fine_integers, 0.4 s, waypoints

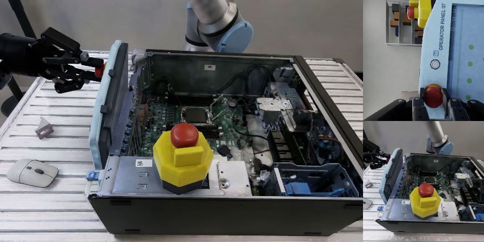R 258 386 217, -99 6 -14, 14 1 -99, 30. Camera 111 772 480, -5 -69 -73, -100 3 5
25831,38562,21719,-13303,-12713,10898,3003

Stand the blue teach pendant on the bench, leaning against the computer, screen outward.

25525,38508,20697,-13342,-12545,10209,0
